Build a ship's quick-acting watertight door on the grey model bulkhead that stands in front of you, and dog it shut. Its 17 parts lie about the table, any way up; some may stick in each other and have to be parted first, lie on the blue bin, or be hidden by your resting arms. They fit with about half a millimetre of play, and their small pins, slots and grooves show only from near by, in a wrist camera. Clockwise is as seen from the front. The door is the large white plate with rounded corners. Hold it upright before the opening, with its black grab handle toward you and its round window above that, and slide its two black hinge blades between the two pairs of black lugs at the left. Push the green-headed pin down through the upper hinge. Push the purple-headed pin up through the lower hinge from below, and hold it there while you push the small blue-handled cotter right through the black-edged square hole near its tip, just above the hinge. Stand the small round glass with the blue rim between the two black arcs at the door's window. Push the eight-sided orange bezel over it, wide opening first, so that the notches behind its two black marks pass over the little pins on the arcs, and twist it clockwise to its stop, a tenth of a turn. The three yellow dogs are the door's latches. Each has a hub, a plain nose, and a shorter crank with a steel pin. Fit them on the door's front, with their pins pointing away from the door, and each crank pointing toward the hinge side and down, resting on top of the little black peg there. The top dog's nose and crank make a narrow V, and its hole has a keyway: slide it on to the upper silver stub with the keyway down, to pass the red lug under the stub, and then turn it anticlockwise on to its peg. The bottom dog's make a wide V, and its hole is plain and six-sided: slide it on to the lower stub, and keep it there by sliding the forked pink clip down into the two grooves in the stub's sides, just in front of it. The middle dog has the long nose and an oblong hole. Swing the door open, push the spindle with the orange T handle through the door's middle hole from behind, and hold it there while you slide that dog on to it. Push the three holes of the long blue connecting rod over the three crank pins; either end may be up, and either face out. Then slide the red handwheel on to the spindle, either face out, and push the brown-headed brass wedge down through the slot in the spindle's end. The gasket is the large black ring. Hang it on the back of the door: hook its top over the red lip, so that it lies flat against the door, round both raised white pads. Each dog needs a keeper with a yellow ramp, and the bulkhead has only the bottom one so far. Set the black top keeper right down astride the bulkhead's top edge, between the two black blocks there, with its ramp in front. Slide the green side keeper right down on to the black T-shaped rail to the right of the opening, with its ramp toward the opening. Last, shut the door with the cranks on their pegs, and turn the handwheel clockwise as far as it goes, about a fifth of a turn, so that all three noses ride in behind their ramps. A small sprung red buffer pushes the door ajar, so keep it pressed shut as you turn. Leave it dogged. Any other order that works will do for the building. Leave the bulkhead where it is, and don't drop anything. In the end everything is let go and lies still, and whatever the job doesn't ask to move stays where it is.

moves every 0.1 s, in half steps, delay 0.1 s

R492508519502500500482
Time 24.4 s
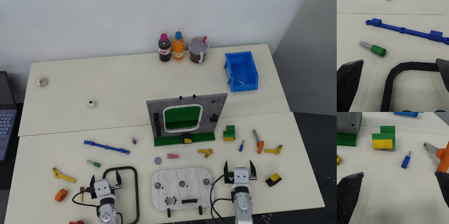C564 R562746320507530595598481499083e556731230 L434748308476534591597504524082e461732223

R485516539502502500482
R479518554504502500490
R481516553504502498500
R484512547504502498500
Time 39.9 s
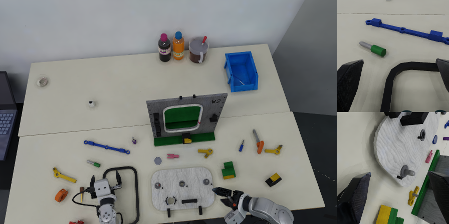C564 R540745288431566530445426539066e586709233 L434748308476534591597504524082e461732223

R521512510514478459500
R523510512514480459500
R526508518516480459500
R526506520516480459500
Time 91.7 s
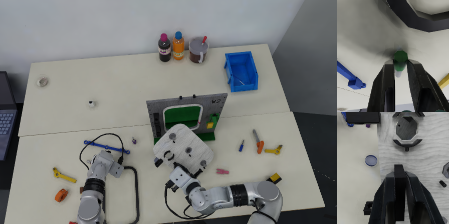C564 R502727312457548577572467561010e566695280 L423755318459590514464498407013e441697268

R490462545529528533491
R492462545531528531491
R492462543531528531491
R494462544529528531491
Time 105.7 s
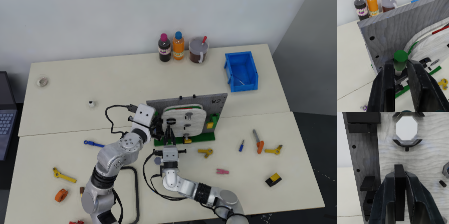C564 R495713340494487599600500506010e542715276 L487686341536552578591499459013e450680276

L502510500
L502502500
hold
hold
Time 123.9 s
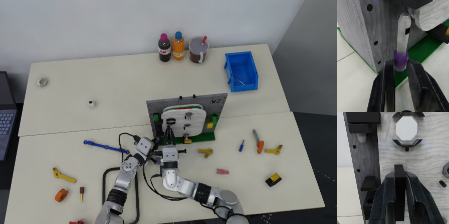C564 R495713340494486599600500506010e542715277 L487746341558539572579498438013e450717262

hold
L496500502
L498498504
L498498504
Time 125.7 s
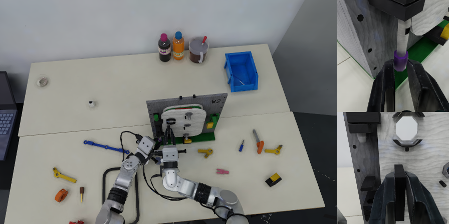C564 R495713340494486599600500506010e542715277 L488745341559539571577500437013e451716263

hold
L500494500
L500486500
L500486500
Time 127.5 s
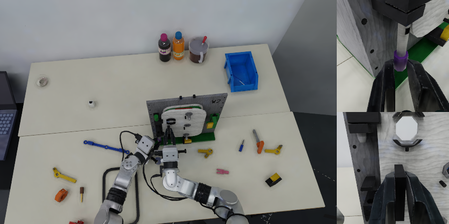C564 R495713340494486599600500506010e542715277 L487744341558540571578499437013e450715263

hold
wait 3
L500494500500500500506
L500488500
L500484500
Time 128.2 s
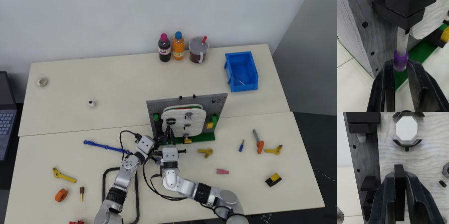C564 R495713340494486599600500506010e542715277 L487742341558539571578499437013e450715263

L502488498500500500500
L502500496
L502504496
L502506496
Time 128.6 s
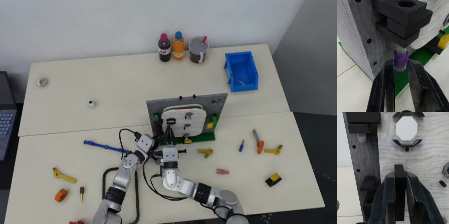C564 R495713340494486599600500506010e542715277 L487739342559537572577500437013e449714263

L502508496
L500508496
L500508496
L502508496
L502508496
L500508496
L500506496
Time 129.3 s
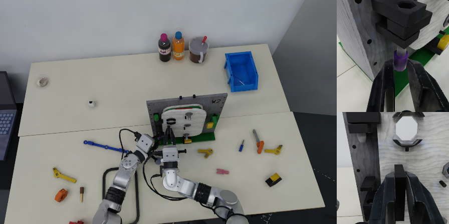C564 R495713340494486599600500506010e542715277 L487739342559537572578500437013e449715263

L500506496
L500506498
L500504498
hold
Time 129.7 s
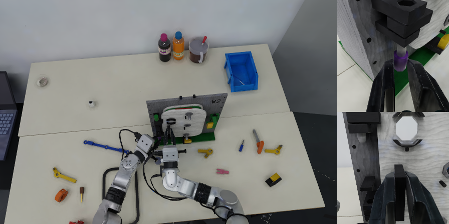C564 R495713340494486599600500506010e542715277 L487739341558538572578500437013e449715263

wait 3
L500494500
L500488500
L500480500
L502474500
L502476502
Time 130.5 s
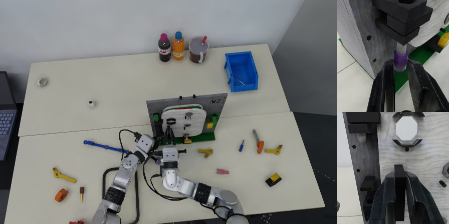C564 R495713340494486599600500506010e542715277 L487740341557540572578499438013e448714263

L504476504504502496500
L503476506506502497500
L503476506506502497500
L503476506506502497500
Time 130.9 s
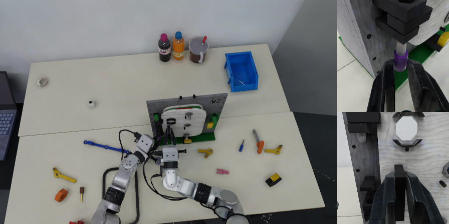C564 R495713340494486599600499506010e542715277 L487740341557541571579499438013e448714263

L503476506506502497500
L503476506506502497500
L503478506506502497500
L503480506506502497500
L503480506506502497500
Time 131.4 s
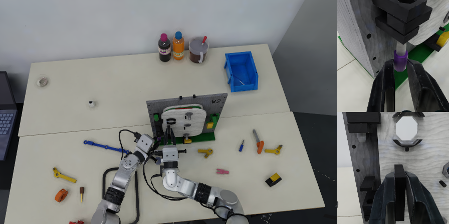C564 R495713340494486599600499506010e542715277 L487740340557541571579498438013e448714263

L503480506506502499500
L501480506508502499500
L503480506508502499500
L503478506508502499500
L503480506508502499500
L503480506508502499500
L501480506508502499500
L503486506510502497500
L503492506512502495500
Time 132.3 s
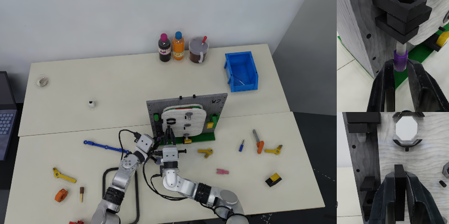C564 R495713340494486599600499506010e542715277 L487740340557541571578498438013e448714263

L501498508514500495500
L503502506512500495500
L500510502
L500510502
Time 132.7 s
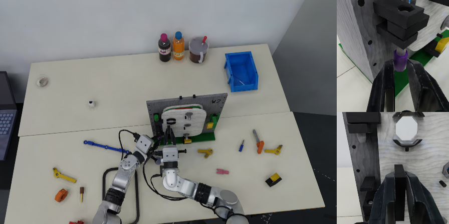C564 R495713340494486599600500506010e542715277 L487738341560533573578498437013e448715262

L502504502
L502498504502498502500
L502498504
L504500502
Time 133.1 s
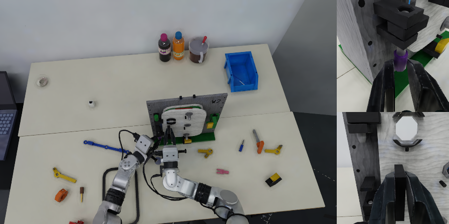C564 R495713340494486599600500506010e542715277 L487738341560533573577498437013e449715262

hold
L504500502
L504500502
L504500502
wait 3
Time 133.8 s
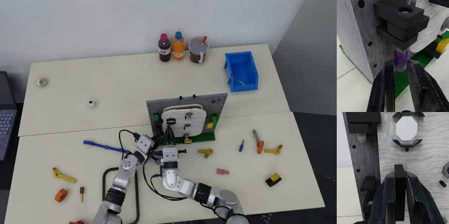C564 R495713340494486599600500506010e542715276 L488738341560533573578499437013e449715262

hold
L500502498498500502500
L498504498496498504500
L500504498496500504500
hold
L500498500
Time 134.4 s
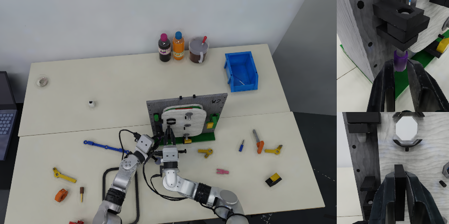C564 R495713340494486599600500506010e541715276 L487738342559534573578500438013e449715263

L500494502
L500494502
L500494502
L500494500502500498500
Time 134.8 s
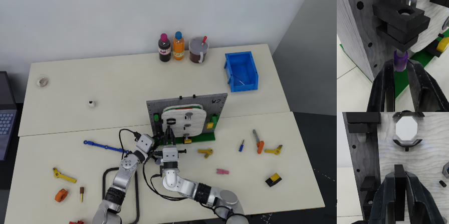C564 R495713340494486599600500506010e541715276 L487738342559536573578500437013e449715263

L498494500
L500492500
L500492498
L500492500
L500492500
L500492502
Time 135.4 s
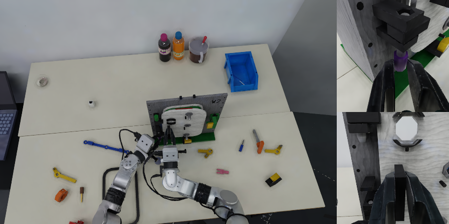C564 R495713340494486599600500506010e541715276 L487738342558536573578500438013e448715263

L500492504
L500494502
L498494502
L498494502
L500494502
L498494502
L498494502
L500494502
L498496502
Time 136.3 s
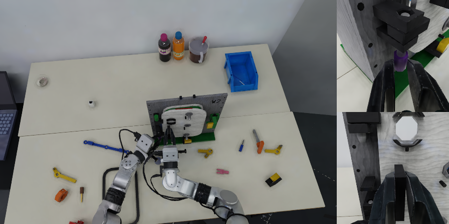C564 R495713340494486599600500506010e541715276 L487738342558536573578500438013e448715263

L500496502
L500496502
L500496502
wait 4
L498492500498500500500
L498488498496498502500
L500490496
hold
L500506498
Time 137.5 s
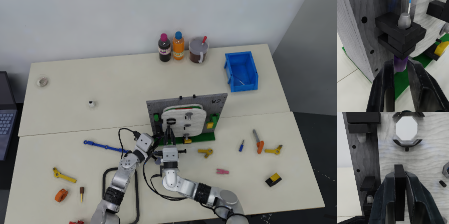C564 R495713340494486599600500506010e541715276 L487735341558536573578499438014e447714263

L500508498
L500508498
L500508498
L500508498
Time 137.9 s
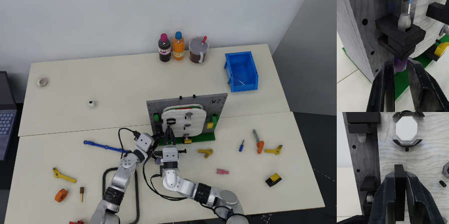C564 R495713340494486599600500506010e541715276 L487735341558536573578499438014e447714263

L500508498
L500508498
L500508498
L500508498
L500506498
L500506498
L500498498
L500490498496498502500
L500492498
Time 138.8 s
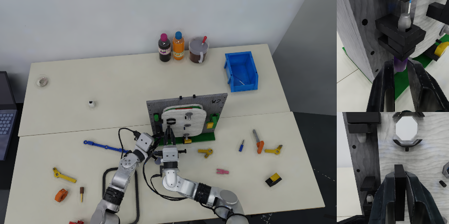C564 R495713340494486599600500506010e541715276 L487735341558537573579499438014e447713263

L500494498
hold
hold
L500498500500502500490
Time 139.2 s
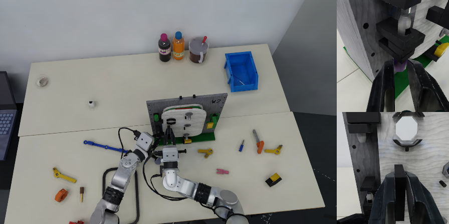C564 R495713340494486599600500506010e542715276 L487734341557538573579499439014e447713263

hold
hold
hold
hold
hold
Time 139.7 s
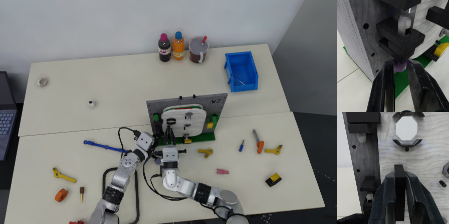C564 R495713340494486599600500506010e542715276 L487734341557538573579499439013e447713263

hold
hold
hold
R500500500500500500516
R500500500500500500516
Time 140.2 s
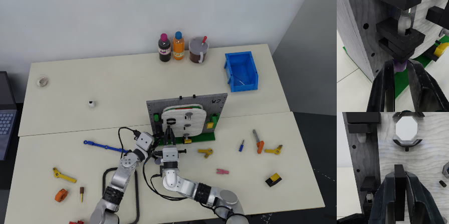C564 R495712340494486599600500506011e541715277 L487734341557538573579499438013e447713263

R500500500500500500512
R502504500
R503506486
R502506474
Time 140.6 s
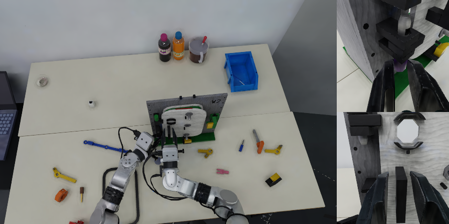C564 R495712340493486599600500507024e542715276 L487734341557538573579499438013e447713263

R503508468
R502508478
R502508482
R504508482
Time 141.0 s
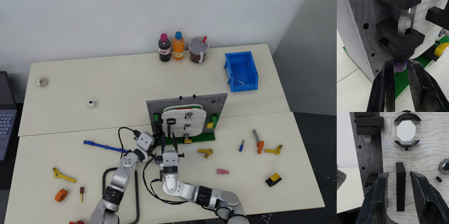C564 R495712336493486599600501507024e543716276 L487734341557538573579499438013e447713263

R504510480
R504510482
R502510482
R503508484
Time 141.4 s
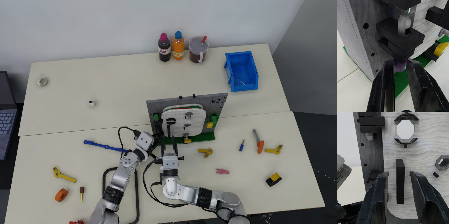C564 R495713333493485599600501507024e544717275 L487734341557538573579499438013e447713263

R503508488e501514486
R503508494e501514488
R504506498
hold
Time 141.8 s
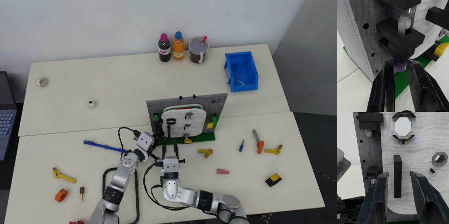C564 R496713332494486599600500506024e544719273 L487734341557538573579499438013e447713263

R500504498
R500504498
R500504498
hold
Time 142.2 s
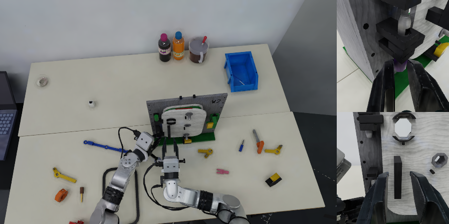C564 R496713332494486599600500506024e544719273 L487734341557538573579499438013e447713263

hold
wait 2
R526518500490506501500
R550536498478510500500
R546532498478510500500
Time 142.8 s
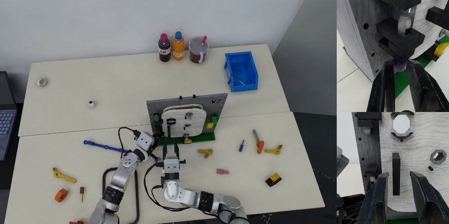C564 R498715331495489599600500505024e545719273 L487734341557538573579499438013e447713263

R552528499478510502500
R562528497476512504500e534514477
R570532500476512504500e539516473
R570526500475512506500
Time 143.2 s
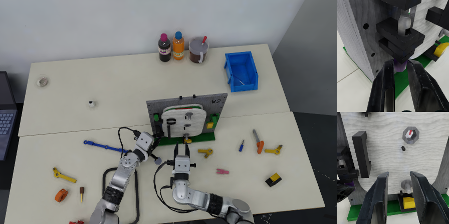C564 R508722331502504600600501498024e552721270 L487734341557538573579499438013e447713263

R570524502475512506500
R570528498475512506500
R571532496473512506500
R577534497471514506500
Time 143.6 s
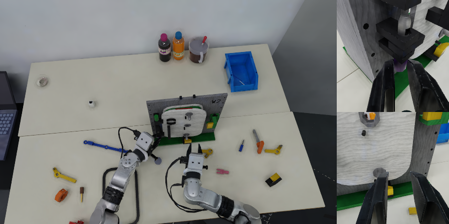C564 R522727330510520597599503489024e560722265 L487734341557538573579499438013e447713263

R570532498473512506500e530502475
R570532498473512508500e528502474
R574532499473512508500
R570528498473512506500
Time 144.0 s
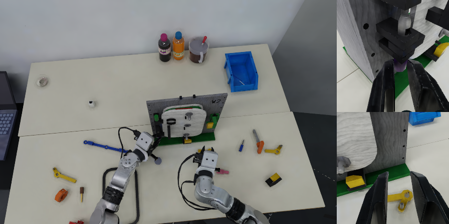C564 R534733330517535592598504481024e565721262 L487734341557538573579499438013e447713263

R570532498473512506500
R573534496471512506500
R573534496471512506500
R575536497471514506500
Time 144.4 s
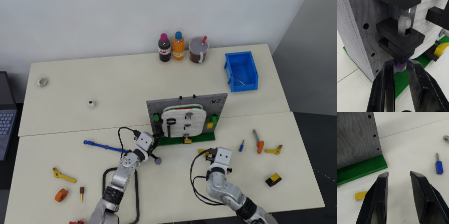C564 R546738329522549584596503473024e571719260 L487734341557538572579499438013e447713263

R568534498473512506500
R562532497477512506500
R553526497482510504500
R545522496484508505500
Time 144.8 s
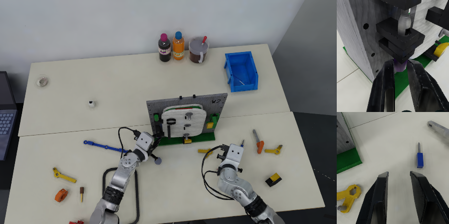C564 R556743329525561575594502467024e575715259 L487734341557538572579499438013e447713263

R540516498486508503500
R534514499488506501500
R530510499492506501500
R528506500494506501500e502500498
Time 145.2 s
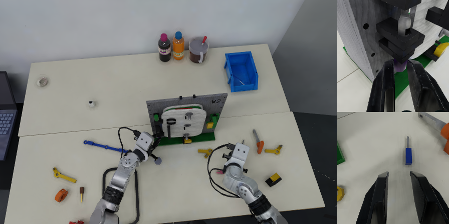C564 R561746328526567570593500464024e576714259 L487734341557538572579499438013e447713263

R526506500494506501500e500500498
R526508498492506501500
R526508498492504499500
R520504500496504500500
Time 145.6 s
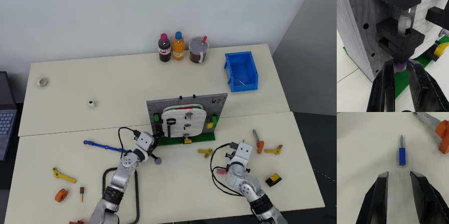C564 R564747328527569567593500462024e576714259 L487734341557538572579499438013e447713263

R514498501
R510496501
R510498501
R510496501
R510496501
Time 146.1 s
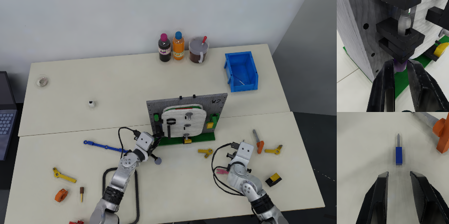C564 R565747328528570566592499462024e577714259 L487734341557538572579499438013e447713263

R508498501
R506500501
hold
hold
